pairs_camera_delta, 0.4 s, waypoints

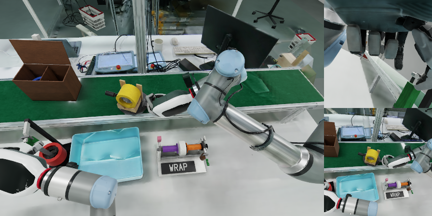R -39 -45 705, -56 -31 77, -79 48 -38, 20, tips 27 96 186, 29 132 191, 32 113 125, 3 132 142, -23 143 118. L -470 140 539, -40 -38 83, -91 28 -30, 41, tips -21 89 196, -24 144 201, -19 114 125, -3 124 104, 16 127 84. Camera 818, 6 -56 -83

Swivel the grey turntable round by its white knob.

R: position x=-22 y=+17 z=-12 rotation rx=+0.1 ry=+0.1 rz=-0.2 grip=-10 index index_x=+0 index_y=+0 index_z=+0 middle middle_x=+0 middle_y=+0 middle_z=+0 | L: position x=+0 y=+0 z=+0 grip=+6 thumb thumb_x=+1 thumb_y=+2 thumb_z=-1 index index_x=+1 index_y=-1 index_z=-1
